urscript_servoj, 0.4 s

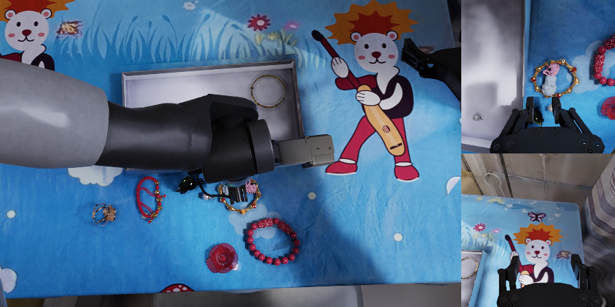R joints -5 20 -1 -124 26 60 -10, 476 -239 213, 82 8 -56, 12 -99 3, 72. L joints -91 17 126 -103 -93 53 17, 328 49 57, 13 1 -99, -98 -15 -13, 24. Camera 115 59 906, 29 -1 -96, -3 -100 0
servoj([-0.0924, 0.3414, -0.0158, -2.1706, 0.4501, 1.0551, -0.1696]) # right
rq_move(0) # right
servoj([-1.5818, 0.2967, 2.2012, -1.8031, -1.6314, 0.9225, 0.2987]) # left
rq_move(169) # left

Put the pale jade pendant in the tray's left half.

servoj([-1.5923, 0.2486, 2.2258, -1.8164, -1.6732, 0.9084, 0.3535]) # left
rq_move(168) # left
